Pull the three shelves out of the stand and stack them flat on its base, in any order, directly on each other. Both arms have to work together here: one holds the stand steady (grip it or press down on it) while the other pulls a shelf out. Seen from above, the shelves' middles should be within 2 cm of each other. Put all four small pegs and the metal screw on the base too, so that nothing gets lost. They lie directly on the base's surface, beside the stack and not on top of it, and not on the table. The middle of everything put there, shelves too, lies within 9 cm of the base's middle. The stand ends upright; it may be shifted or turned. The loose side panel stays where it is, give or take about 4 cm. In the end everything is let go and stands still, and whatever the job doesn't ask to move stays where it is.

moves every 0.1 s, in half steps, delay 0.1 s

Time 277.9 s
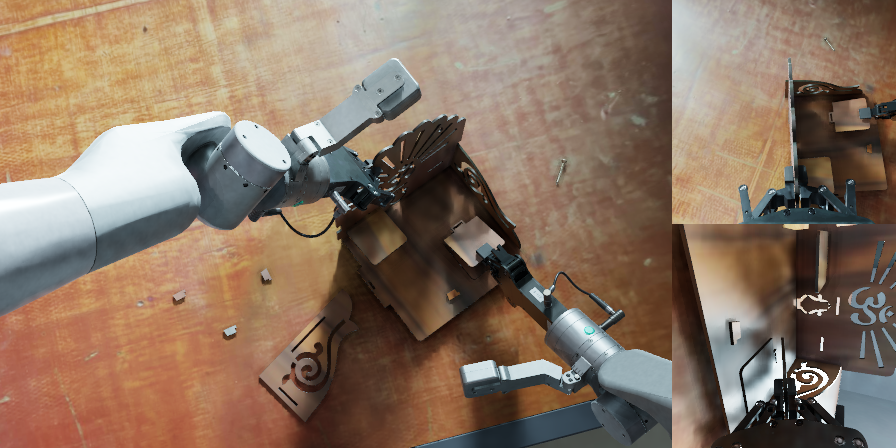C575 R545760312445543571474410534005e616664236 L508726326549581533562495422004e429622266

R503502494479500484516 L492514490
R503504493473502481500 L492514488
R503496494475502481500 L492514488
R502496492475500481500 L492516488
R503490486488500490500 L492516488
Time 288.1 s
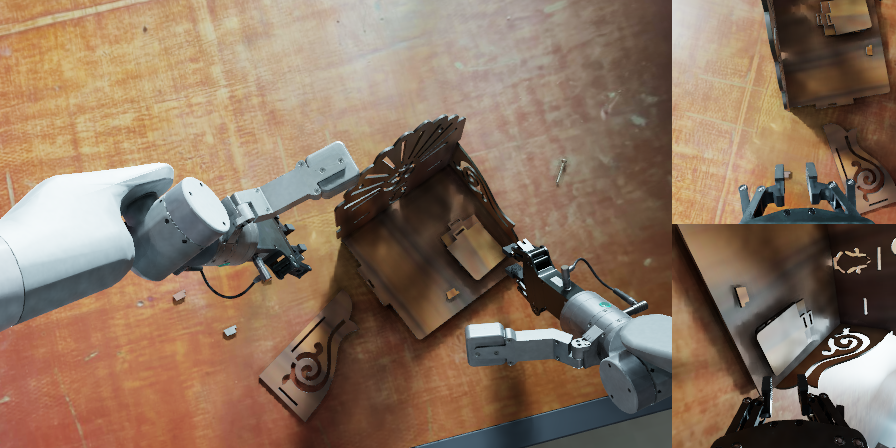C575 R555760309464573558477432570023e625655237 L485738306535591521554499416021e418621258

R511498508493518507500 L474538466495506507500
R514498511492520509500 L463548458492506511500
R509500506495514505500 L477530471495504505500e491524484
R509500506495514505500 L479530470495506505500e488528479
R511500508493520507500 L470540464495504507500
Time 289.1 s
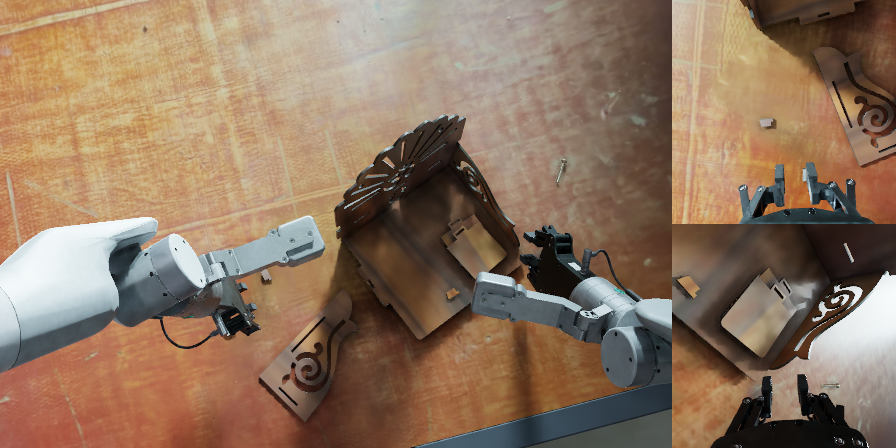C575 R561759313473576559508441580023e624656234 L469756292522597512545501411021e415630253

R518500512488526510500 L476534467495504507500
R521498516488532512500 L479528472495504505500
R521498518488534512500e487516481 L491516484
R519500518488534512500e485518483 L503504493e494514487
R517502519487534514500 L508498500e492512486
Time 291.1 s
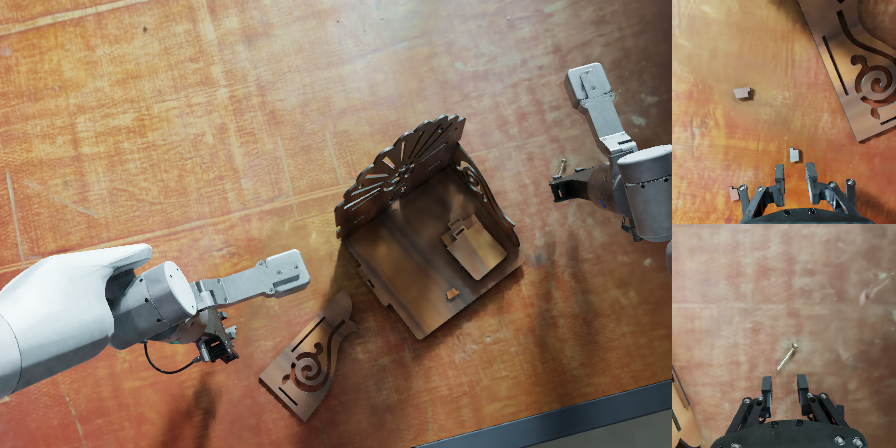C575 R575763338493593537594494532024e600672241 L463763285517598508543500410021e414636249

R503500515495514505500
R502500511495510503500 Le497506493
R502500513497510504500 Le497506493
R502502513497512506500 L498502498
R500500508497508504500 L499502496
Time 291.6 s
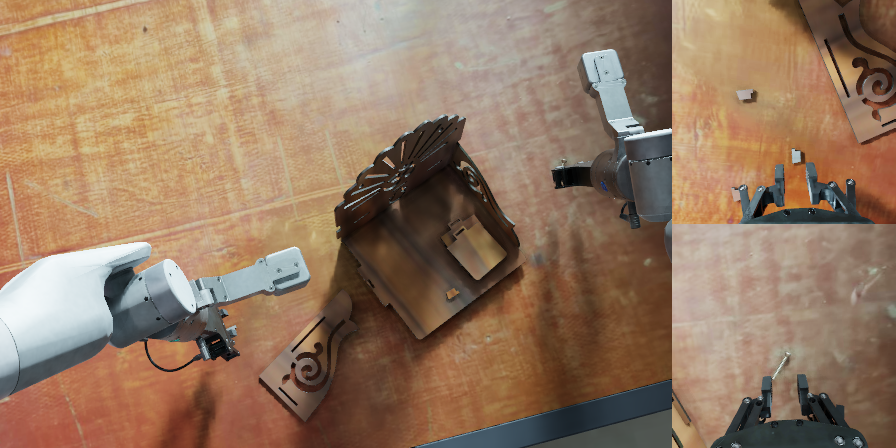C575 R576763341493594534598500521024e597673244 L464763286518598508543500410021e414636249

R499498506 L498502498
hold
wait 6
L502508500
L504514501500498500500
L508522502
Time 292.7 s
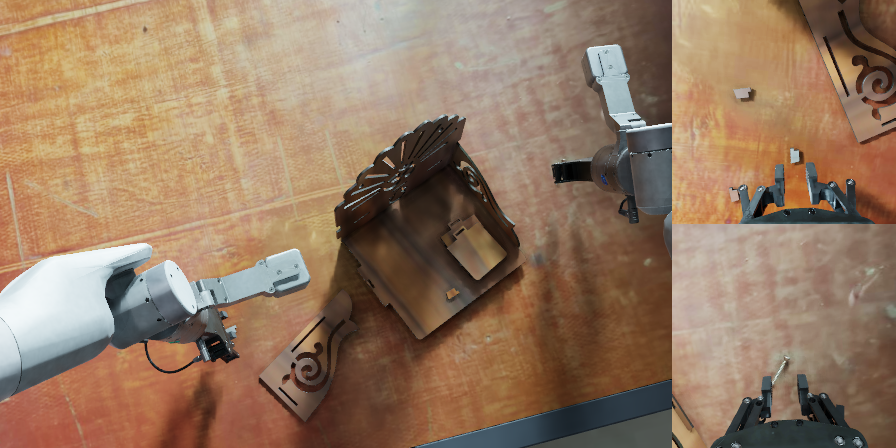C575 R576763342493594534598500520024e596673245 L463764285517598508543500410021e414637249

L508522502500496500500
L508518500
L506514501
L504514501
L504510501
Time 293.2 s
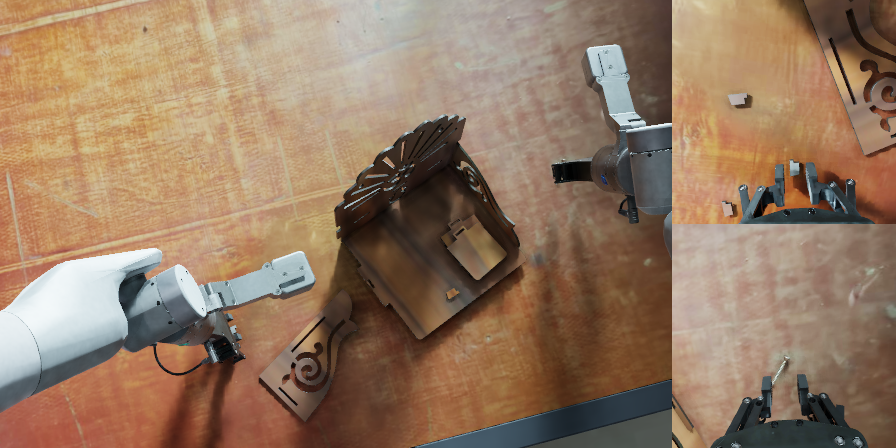C575 R576763342493594534598500520024e596673245 L464769285516598508545500411021e417640249

L504510501
L504510503
L504508501
L504506499
L504504499
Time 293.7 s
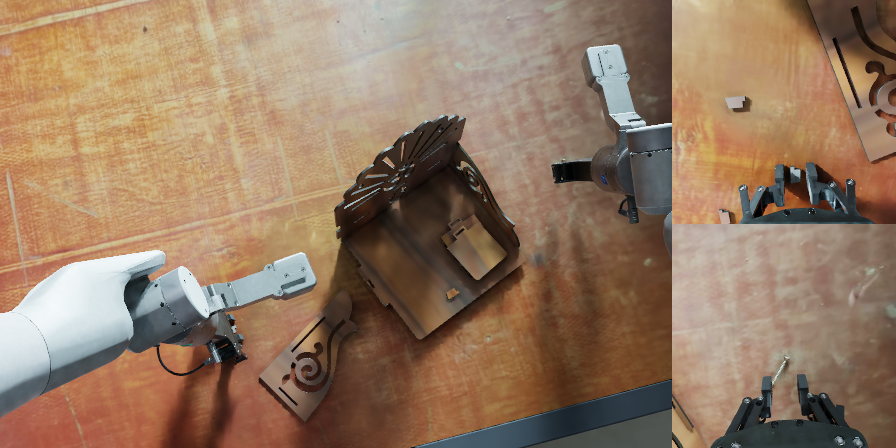C575 R576763342493594534598500520024e596673245 L465771285516598508545500411021e418642249

L504504501
L504504501
L504504499
L502504498
L502504498
L502504498
L502504498
L502504498
L502504498
R500506500500500500514 L502504498502498498494
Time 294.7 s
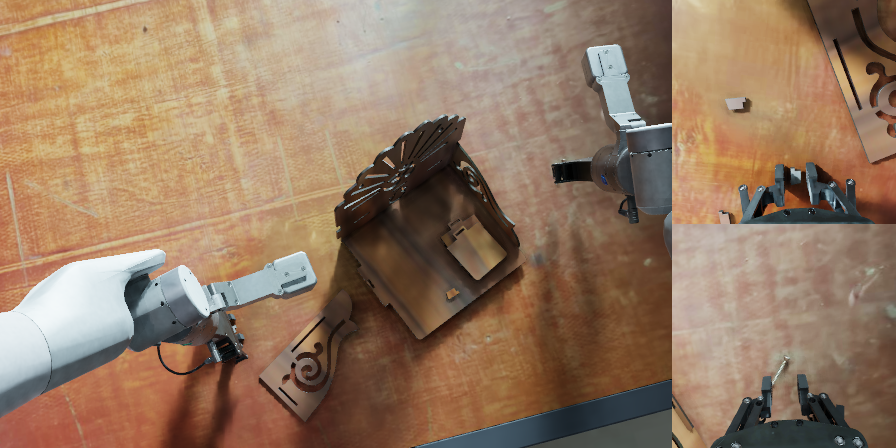C575 R576763342493594534598500520024e596673245 L465771286516598508545500411021e418642249

R498512502500500500514 L502506498502498498494
R500500500500500500510 L500500500
R500500500 L500500500500500500500
hold
R504504499
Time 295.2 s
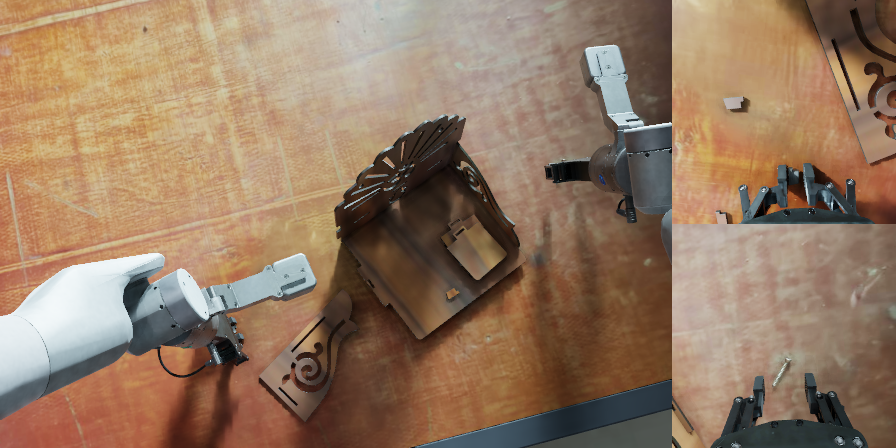C575 R576764342493594534598500520038e595673246 L465771285517598508546500411016e418642249

hold
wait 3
R498506502 L500500500500500500495
R495514503500502500500 L500502500500500500495
R491520504 L500502500500500500495
R489522506500502500500 L500502500500500500495
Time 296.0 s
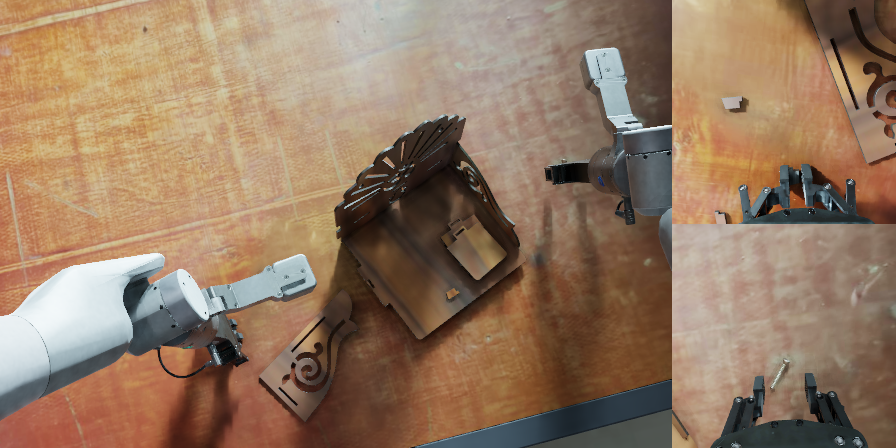C575 R576767342493594534598500519038e594673247 L465771285517598508546499411010e418642249

R493518507 L500502500500500500495
R495514505 L502502500500500500495
R497510504 L502502500500500500495
R496508501 L500502500500500500495
R496504499 L500498498500500500507
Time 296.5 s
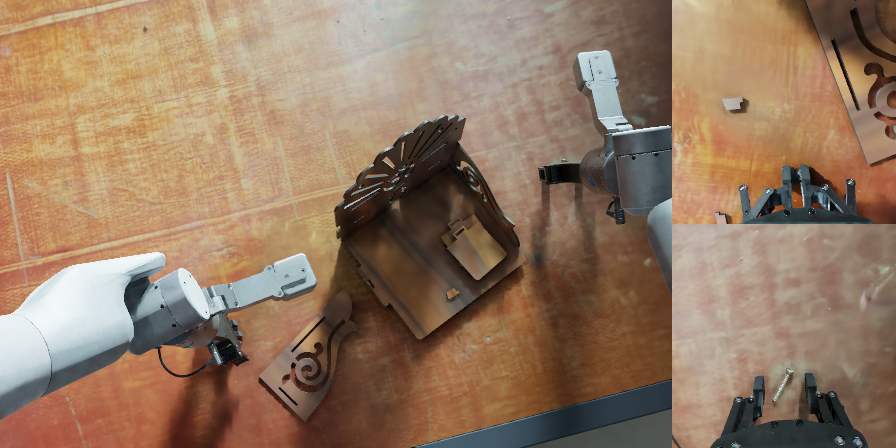C575 R575770343494594534598500518038e592673249 L465771285517598508546499411008e418642249

R496504499 L500496498
R496502499 L500482498
L496472501
L497470506
L499482504
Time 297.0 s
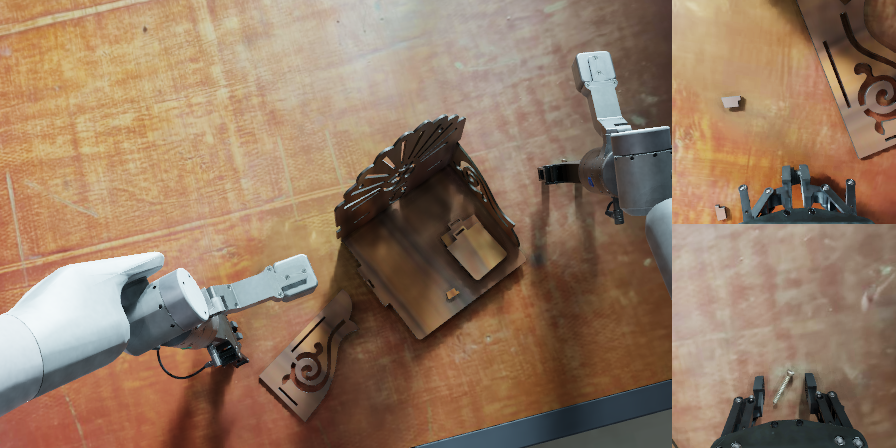C575 R575770343494594534598500518038e592673250 L465767284517598508545499411008e417640249

L499486504
L497484504
L497482504
L499482504
L499484504
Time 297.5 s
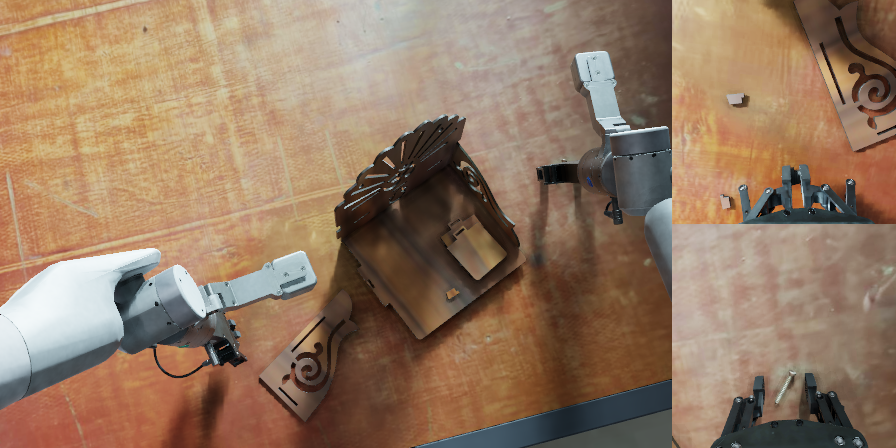C575 R575770343494594534598500518038e592673250 L465765284517598507545499411008e415638248

L499484506
L497488504
L499494504
L499496504
L499498504
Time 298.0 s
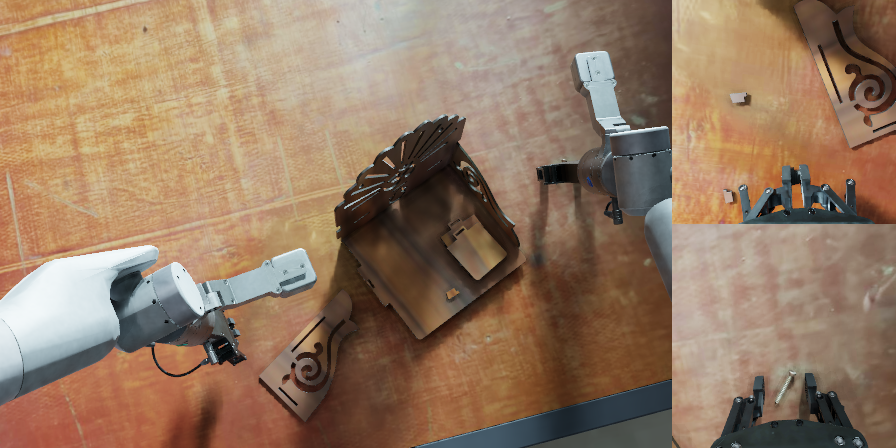C575 R575770343494594534598500518038e592673250 L465762285517598508545499411008e414637248

L499498504
L499498504
L499498504
L499498504
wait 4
R500502500500500500494 L514500503500500500504
R500502500500500500494 L528500505
R502502500500500500488 L553500510
R502502500500500500488 L567502511
R500502500500500500488 L562502508
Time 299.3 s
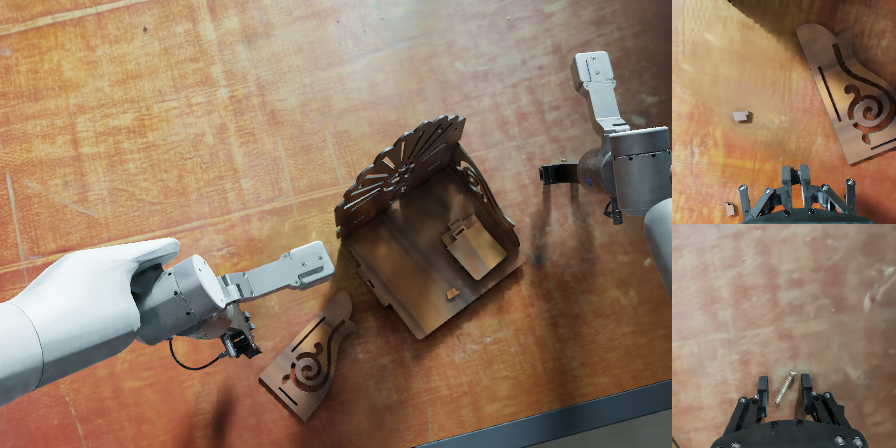C575 R575770343494594534598500518028e591673250 L472762287517598508546500411008e417639251

R500502500500500500488 L560502507
R500502502500500500488 L565502510
R500502502500500500490 L575502512e539534509
R500502502500500500493 L573502510e542536506
R500502502500500500495 L576504508
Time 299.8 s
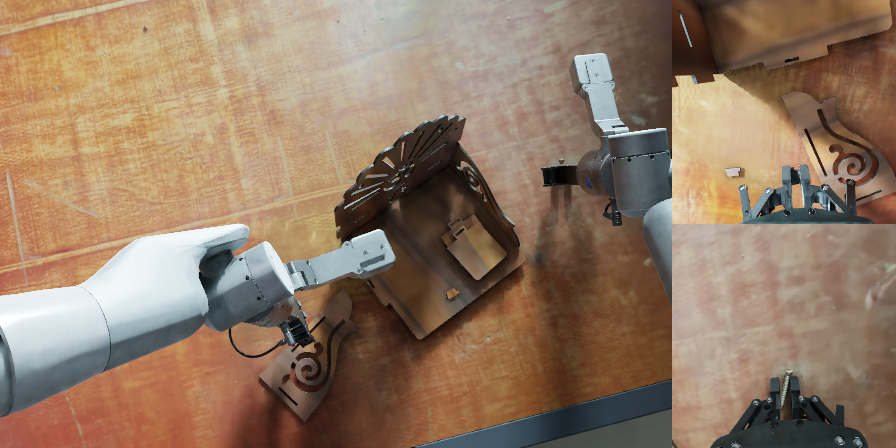C575 R575771343494594533598500518007e591673250 L488762290516598508546500411008e427644255

R501502504502500500495 L575502510
L573502512
L573502512
L573502512
R502502500500502500504 L573502510
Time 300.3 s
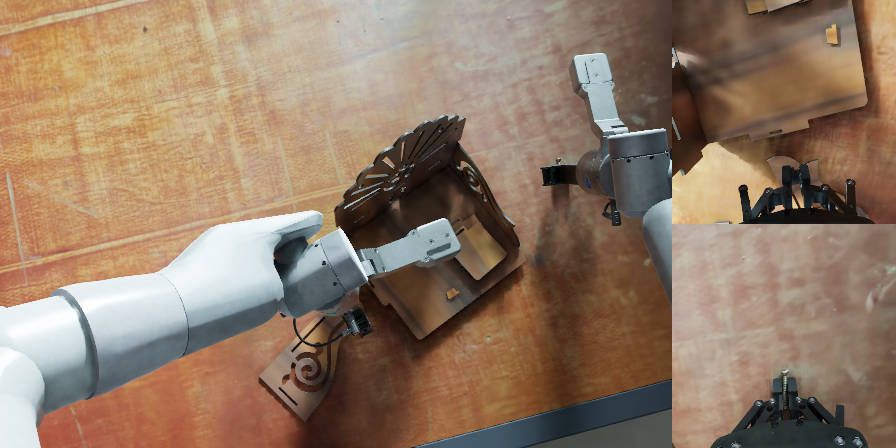C575 R575771343494594534598500519005e591673250 L506762294517598508546500411008e439650258

L573502510e559526501
L571502510e560526497
R502500500 L570506507
L562510508
R502500500 L544508504
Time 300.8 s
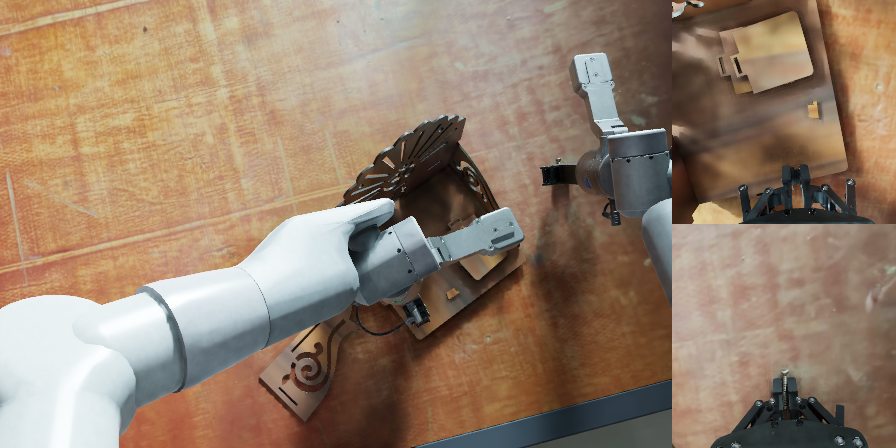C575 R574771343494594534598500518005e591673250 L523763298517598508546500411008e454654259

R502484500 L524514501
R500472500 L514518501
R503472505 L509516498
R507478503 L507510497
R507480503 L503508496e502512490
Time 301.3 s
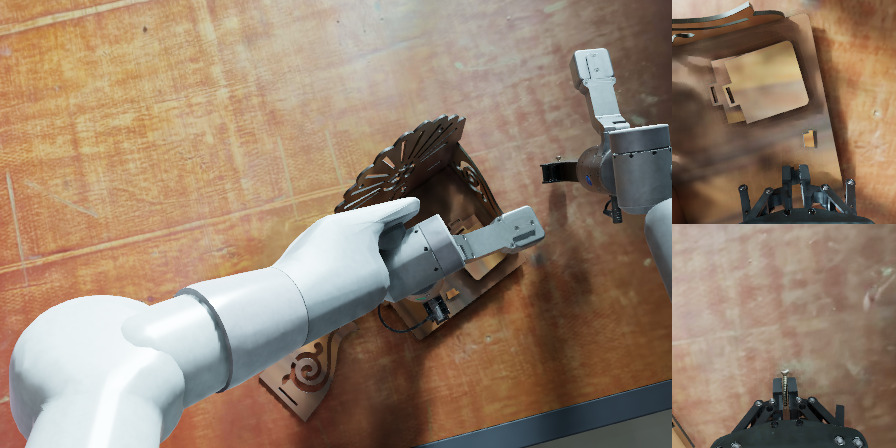C575 R574767343494594534598500518005e592673248 L528766299517598508546499411008e462656259

R506482503 L503506496e500512490
R505482505 L503506493
R506484503 L499504496
R507482505 L498504498
R506486503 L500504498
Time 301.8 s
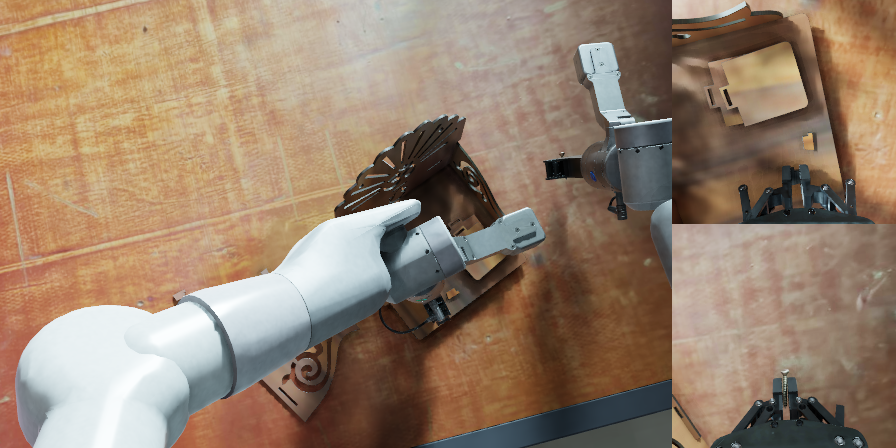C575 R574764343494594534598500518005e593673247 L528766299517598508546500411008e462657258

R507490505 L501504496
R506496503e511494504 L503502496
R506496503 L503502496
R507496505 L503502496
R505494507 L503502496
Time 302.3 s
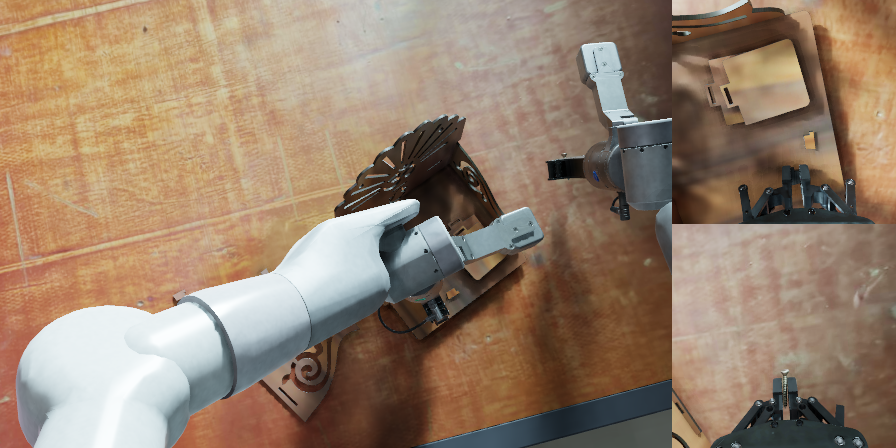C575 R574763342494594533598500518005e595673247 L528767299517598508546499411008e462657258

R505496507 L503502496
R503496507
R503496507
R503496507
R503496507
R503496507
R503496505
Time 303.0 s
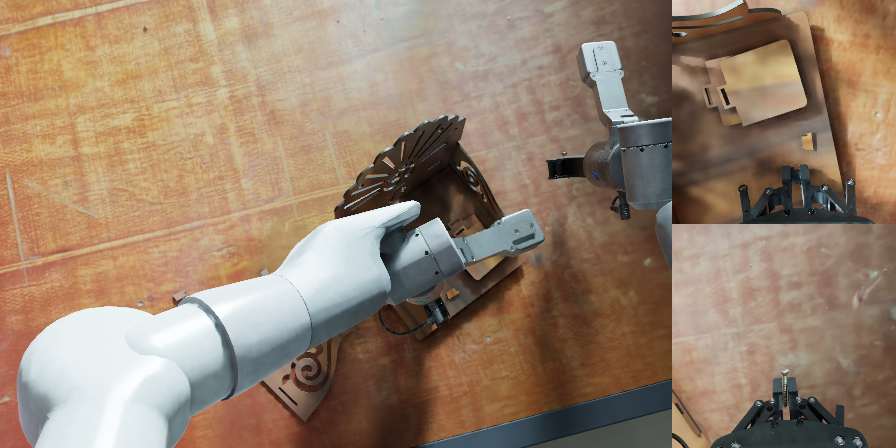C575 R574763343494594534598500518005e595673247 L528767298517598508546499411008e462657258

R504498503
hold
hold
hold
R494496489500496500500 L500498500502500500514
R487496473500494500500 L500498500502500500514
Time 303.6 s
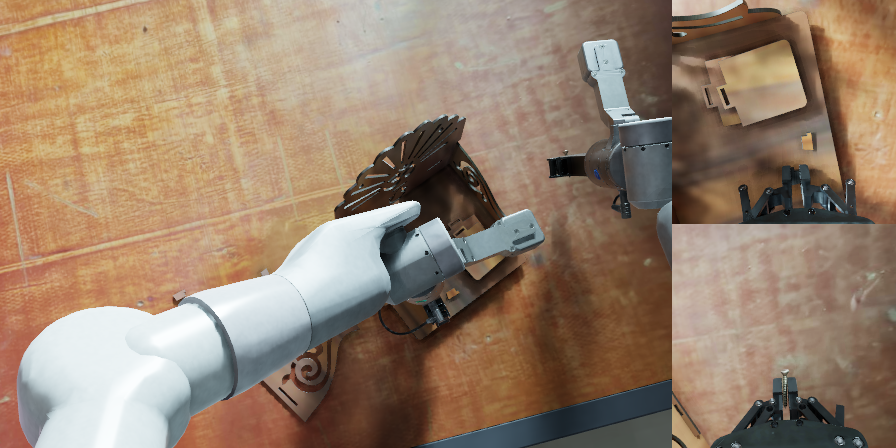C575 R574762343494594534598500518005e595673246 L528767298517598508545500411009e462657258

R478498447500490500500 L498490500500500500511
R472498432500488500500 L494482501
R477500437500490500500 L493478503
R476500436500490500500 L479478504
R474498432500488500500 L463476503
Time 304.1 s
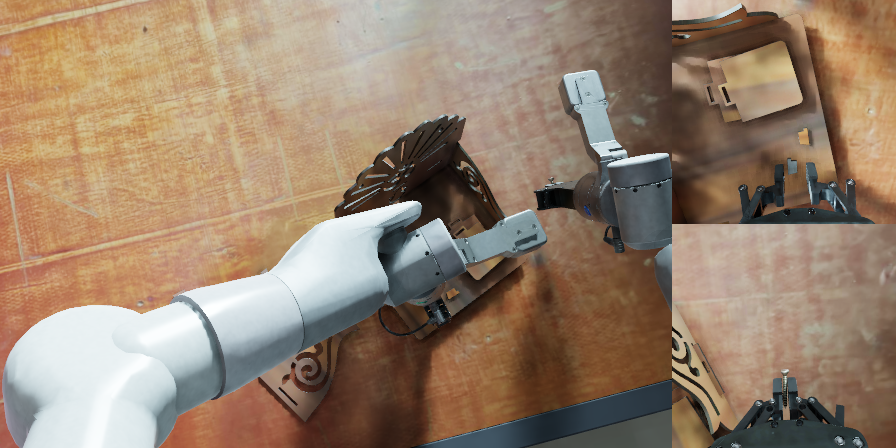C575 R569760331491593535596500526005e599674236 L528764298517598508545500411021e459657258

R472498425500486500500e530492449 L453476503500496500500
R485500452500492500500e524492470 L473484503
R485500452500492500500 L461490503
R476496443502490500500 L439490501500498500500
R469498427500486500500 L420492503
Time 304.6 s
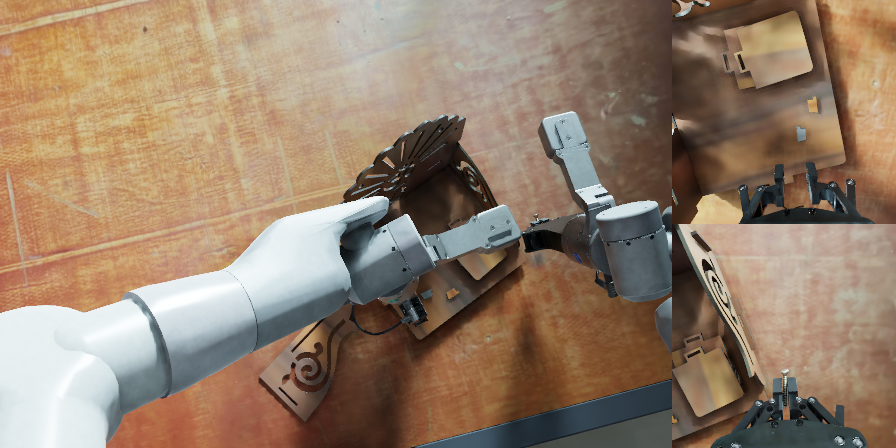C575 R563759318487593535594500535005e604672226 L518760297517598508546499411021e449655258

R481500452498492500500 L451494503
R482500458500492500500 L451492503502496500500e460494486
R475496450502488500500 L439490501e448492482
R469498437500486500500 L421494499
R480500455500492500500 L449494500500498500500
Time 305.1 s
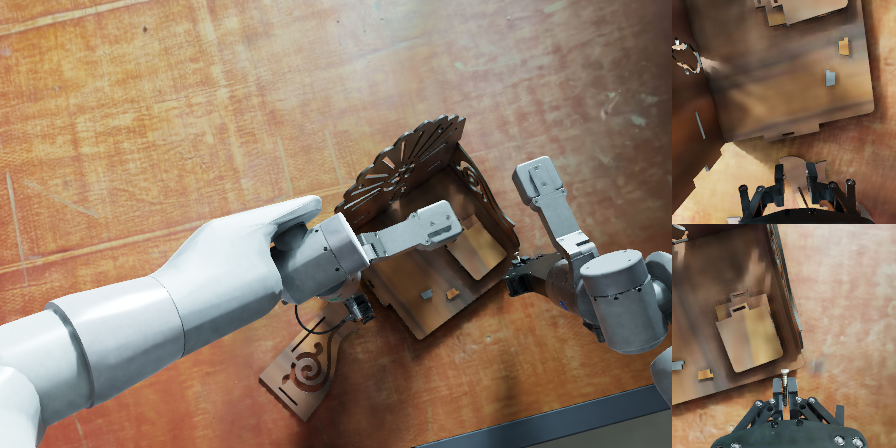C575 R556758305483592534590500544005e607670219 L503759297517598509548500412021e436652255

R472502476500490502500e511494504 L449494502500496502500
R461504489502484500500e510496520 L439496501
R454504495504480501500 L420498503500496500500
R470504496502488500500 L445496502
R465506512500486500500 L447500502
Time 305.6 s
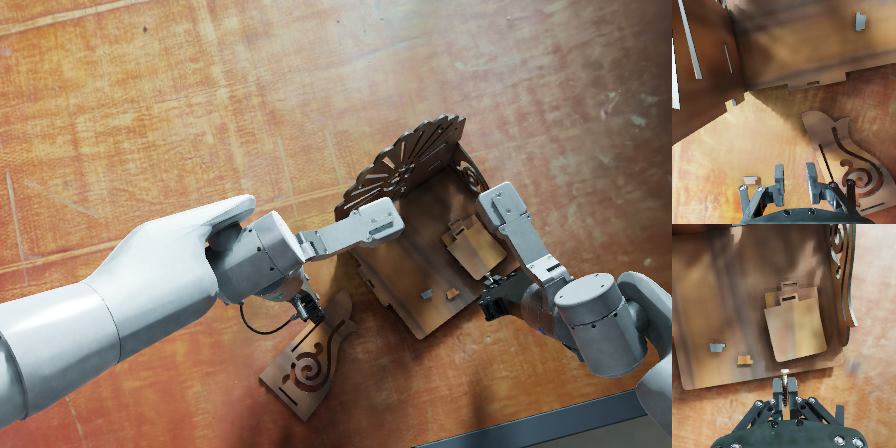C575 R548759300478592533584500554005e609669220 L488758297517598509551499414021e426648251

R450510527502482500500 L439504501502498500500
R440510537504478503500 L420508501
R456506526502486502500 L447504500
R467508524502488500500 L447504502500496500500
R463512521502486500500 L436506502e474496475
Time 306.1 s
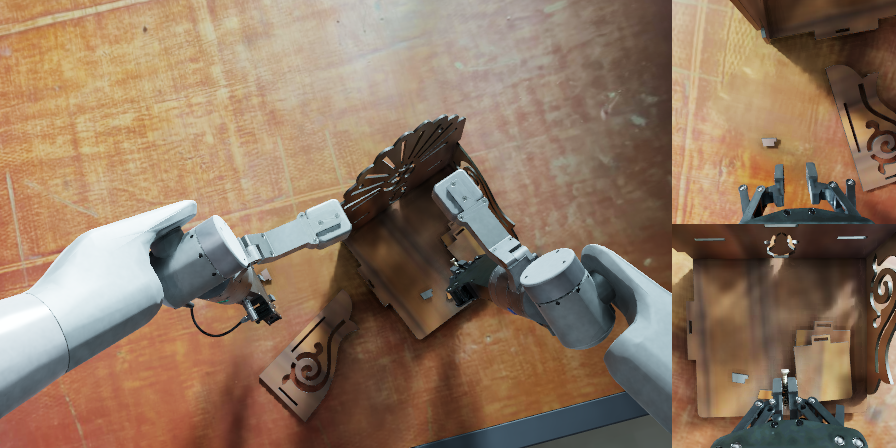C575 R537761306473591531576500565005e605671230 L474760296517598510552500414021e419645248

R457514524504486501500 L416510502500494502500e471496472
R470508519502490500500 L447508500
R482508509 L453506501
R493510507500496500500 L455506500
R491512504 L445508500
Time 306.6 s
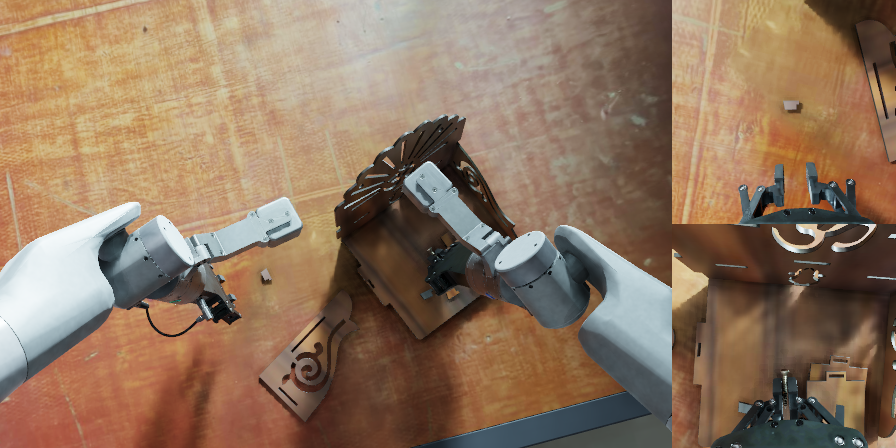C575 R530765309470591529570500572005e602672237 L459762296517598510553499416021e414643243

R493510505 L457504502502496502500
R491506502 L465502501
R494504501 L475502501
R496504501 L479502502
R496504499 L481500503
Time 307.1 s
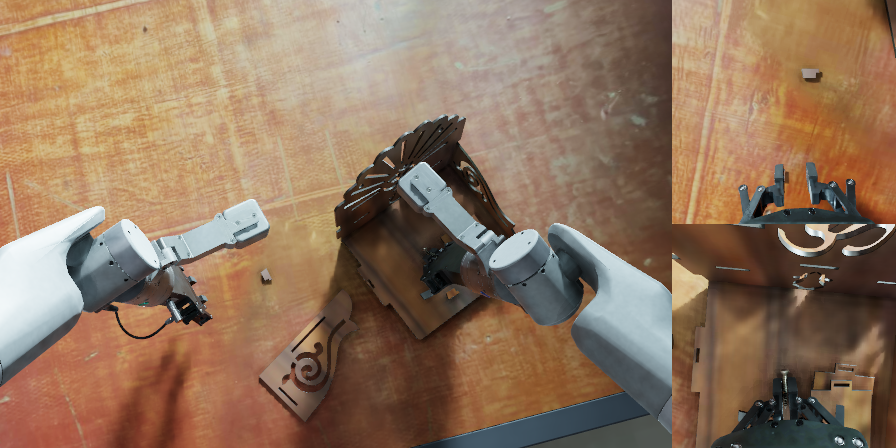C575 R530766310470591529570500572005e600673238 L453763296516598510555500416021e412642242

R496504499 L481500503
L481500503
R498502500 L481500503
R498502500 L481500503
L487500504
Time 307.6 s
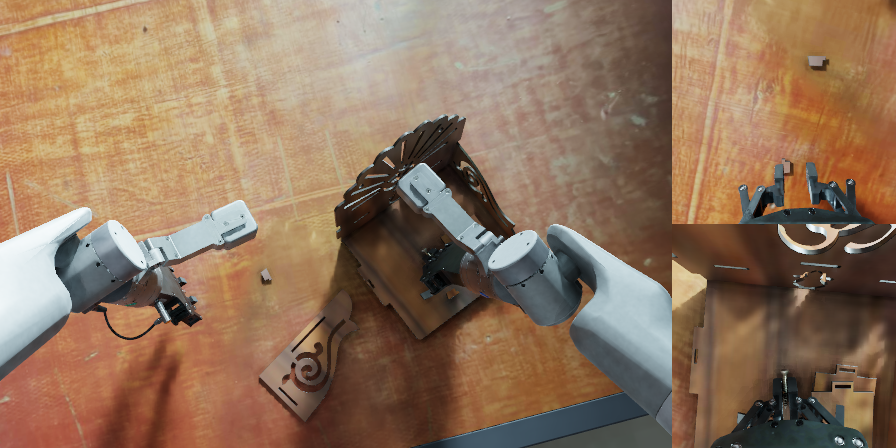C575 R530767310470591529570500572005e600673238 L449763296516598510555500416021e411642241

L491498502
L495498503
L495498503
L497498504
L497498504
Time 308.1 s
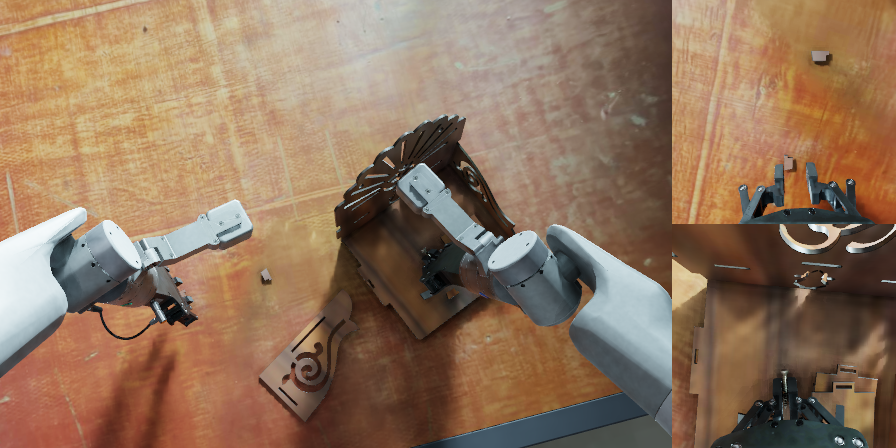C575 R529767310470591529569500572005e600673238 L448764296516598510555500416021e411642241

L497498504
hold
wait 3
R500500500502498500517 L498506500
R500500500502498500517 L498512502500502500500
R502490498500500500513 L500522500498504500500
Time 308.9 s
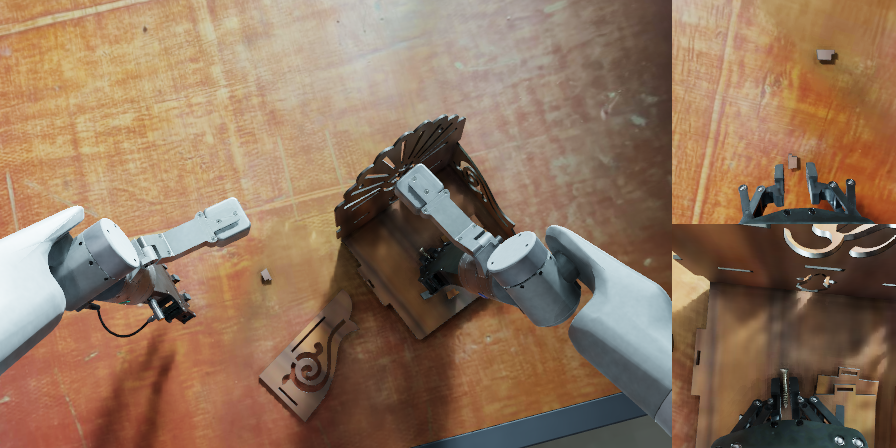C575 R529767310469590530569500572013e600673238 L447764297516598511555501416021e411642241

R504480499 L500528500498506500500
R518468501 L500526500
R535462500 L502522498
R555464502 L505516497
R565468502 L505512495
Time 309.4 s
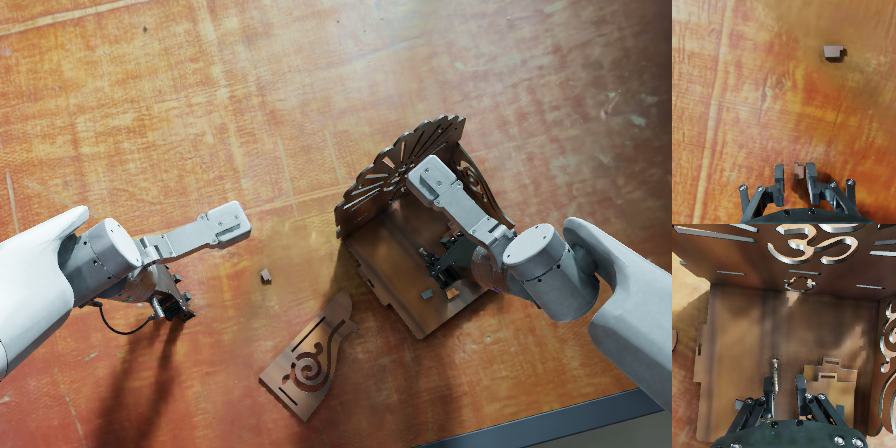C575 R534759311469590530569500573020e606670237 L447769298516598510553500415021e415645243

R558478503 L505508495
R559478501 L505506497
R565476500 L503506496
R564478504 L503506496
R562478504 L503506496
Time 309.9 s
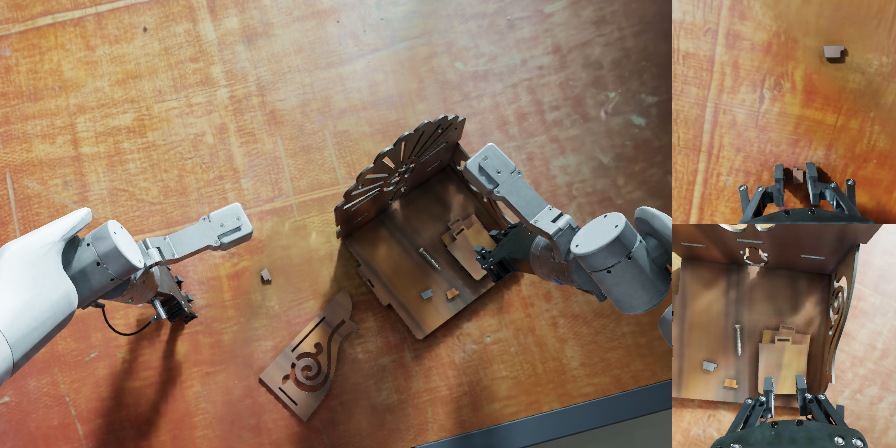C575 R548754312469590530569500573020e616663235 L447770298516598510553500415021e416646243

R565476502 L505506497
R567478503 L505504495
R555482502 L505504497
R543486500 L503502496
R536488501 L503502496
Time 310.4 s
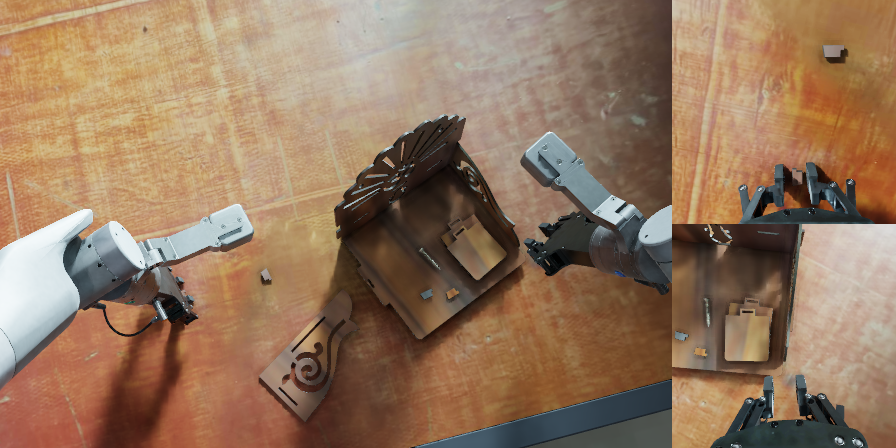C575 R561748313469590530569500572020e625656234 L447771298516598510553500415021e416646243

R529490499 L503502496
R525492499 L503502496
R517494497 L503502496
R515496499 L503502496
R513496498 L503502496
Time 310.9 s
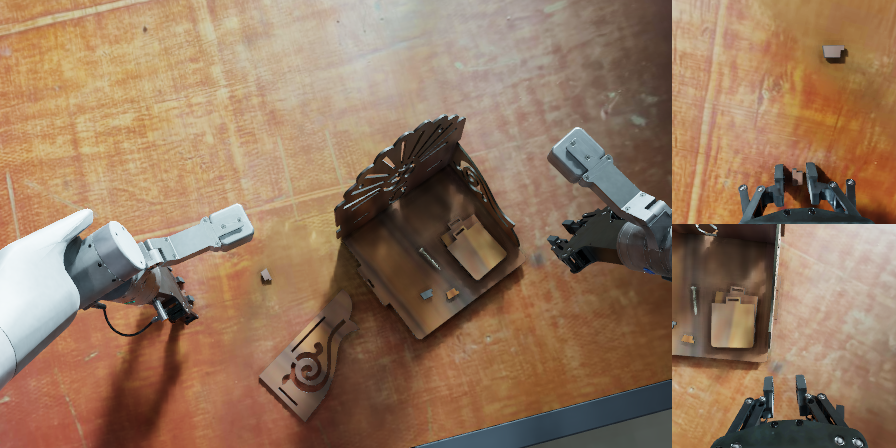C575 R567746314469590530569500572020e628652233 L448771298516598510553500415021e416646243

R515496499 L503502496
R515496499
R515494499
R510496500
R504500499
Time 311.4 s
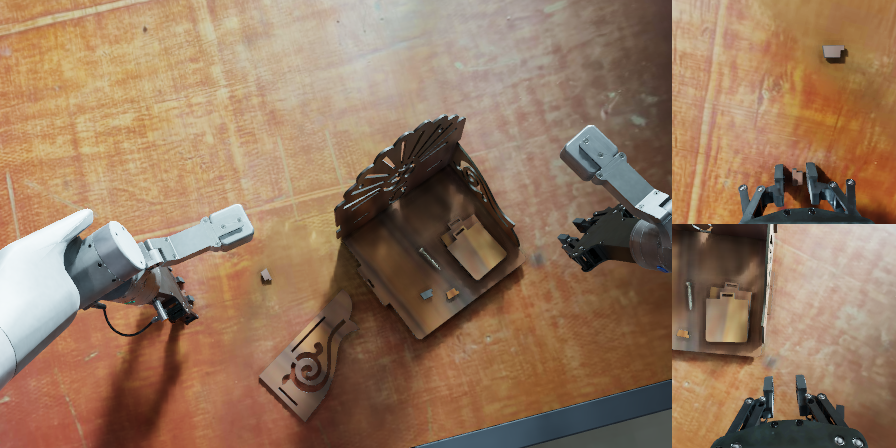C575 R570745314469590530569500572020e630650233 L448771298516598510553500415021e416646243

hold
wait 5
L503502496500502500494
L503504496500502500494
L500506498500500500489
L500506500500500500491
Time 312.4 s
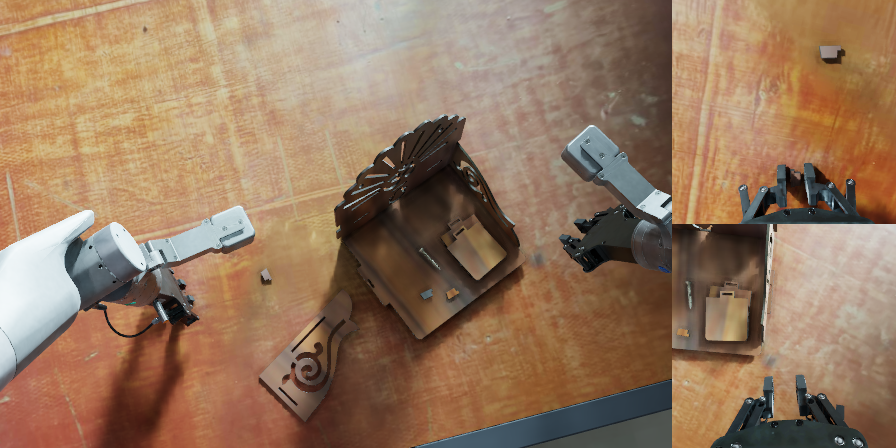C575 R570745314469590529569500572020e630650233 L448771297516598510552500415015e416646243

L498504500500500500492
L498502500500500500495
L498500500500500500495
L498500500500500500495
L498482500500500502504
L498466500
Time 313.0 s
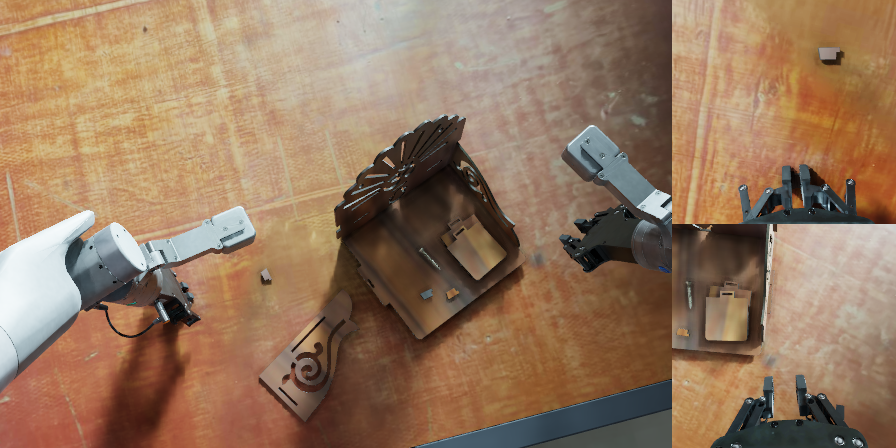C575 R570745314469590529569500572020e630650233 L448771297517598509552499414008e416646243

L497452506
L497448506
L499466506
L499488506
hold
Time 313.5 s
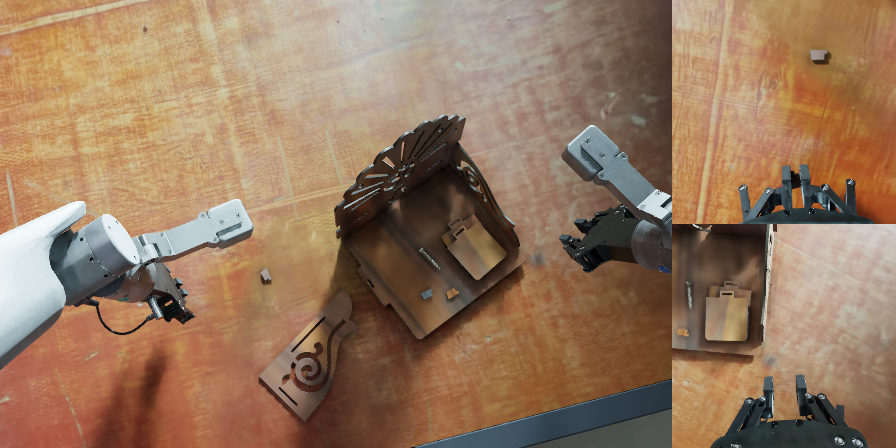C575 R570745314469590529569500572020e630650233 L448763297516598509551500414008e411641242

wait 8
L515498499
L529498499
L558496497
L577498492
L569498491
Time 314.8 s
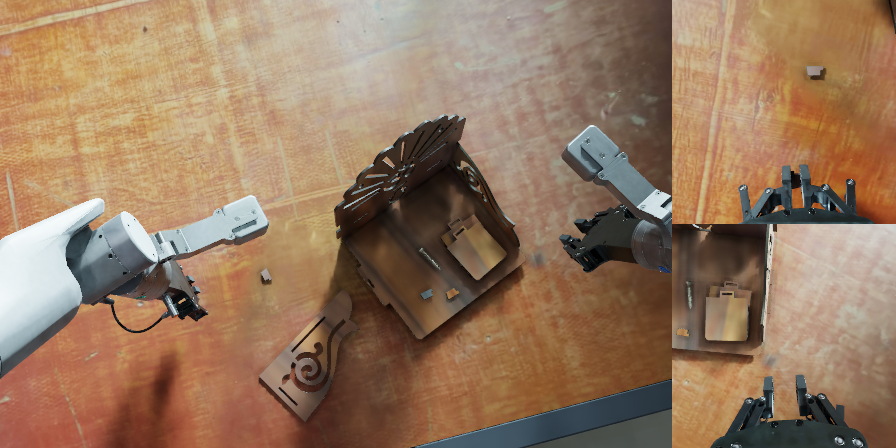C575 R570745314469590529569500572020e630650233 L454762297515598510553501415008e413642243

L567498492
L571498493
L581498491e524528503
L581498491e526532501
L583498489
